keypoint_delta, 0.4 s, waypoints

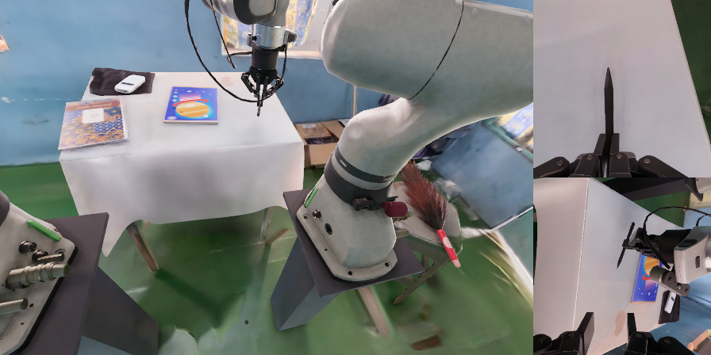R 225 193 851, -68 67 -29, -62 -74 -27, 35. L 25 388 692, 0 100 0, 100 0 -6, 8. Camera 445, 9 73 68, 99 -12 0

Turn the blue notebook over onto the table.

R504499503505504499499497497 L511524508490501500506501499
